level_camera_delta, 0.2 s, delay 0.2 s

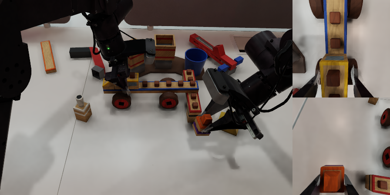R 143 430 326, -69 71 -13, -17 2 99, 31. L -47 452 479, 25 97 0, 1 0 -100, 49. Camera 533, 2 74 68, 100 -2 0

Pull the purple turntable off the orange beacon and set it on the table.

R500500500500500500469 L491460475503493486502
